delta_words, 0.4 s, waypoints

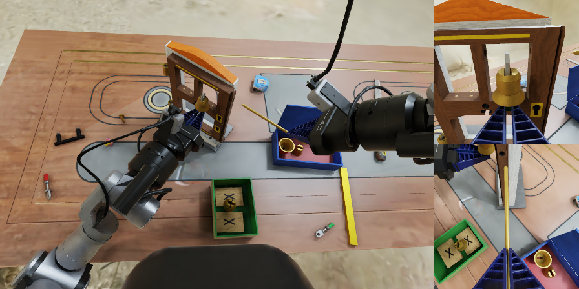R 214 460 261, -53 77 36, 57 1 82, 6. L 6 519 348, 53 3 85, 85 1 -53, 9. Camera 723, 8 90 43, 100 -9 0

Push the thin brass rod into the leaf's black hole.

R left 12 up 4 away 5 tipaway 1 ccw 1 close 6 L right 0 tipaway 0 close 9
